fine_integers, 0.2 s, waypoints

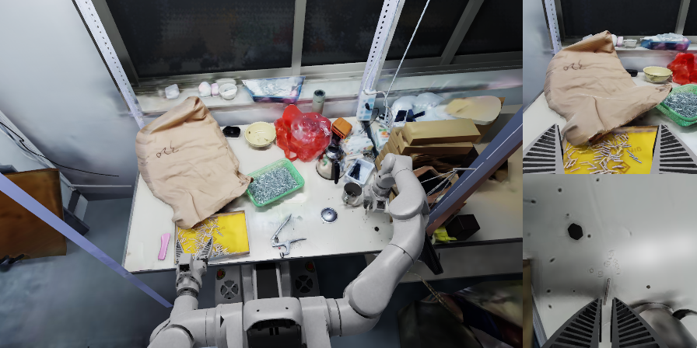R 545 -493 42, 10 -2 -99, 20 98 0, 13. L 361 269 221, 93 2 -37, 2 -100 -1, 119. Camera -136 13 1378, 56 -1 -83, -7 -100 -3
54489,-49260,4223,2995,30217,-190,1262,36108,26943,22091,-25933,-156,-17486,11865

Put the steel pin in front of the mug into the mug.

54303,-49233,4058,2962,30269,-198,1400,36108,26943,22091,-25933,-156,-17486,11865
